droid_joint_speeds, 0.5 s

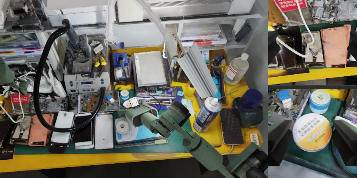R joints 133 -94 -124 -95 11 83 28, 468 20 61, 59 37 -72, 53 -85 -1, 48. L joints 43 70 -82 -110 -54 142 -56, 415 453 177, 2 0 -100, 4 -100 0, 75. Camera 12 -50 941, 52 6 -85, 11 -99 0

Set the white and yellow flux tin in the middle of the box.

[-0.06, 0.05, 0.00, -0.22, -0.03, 0.03, 0.02, 0.43, 0.00, 0.00, 0.00, 0.00, 0.00, 0.00, 0.00, 0.00]
